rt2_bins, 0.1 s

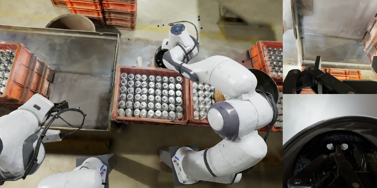R 645 -315 126, 6 -28 -96, -93 -37 5, 27. L 349 361 360, 48 1 -88, 1 100 2, 88. Camera 169 27 1027, 27 -8 -96, -10 -99 5

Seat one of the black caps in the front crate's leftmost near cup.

0 128 128 128 128 128 128 177 128 128 128 128 128 128 0
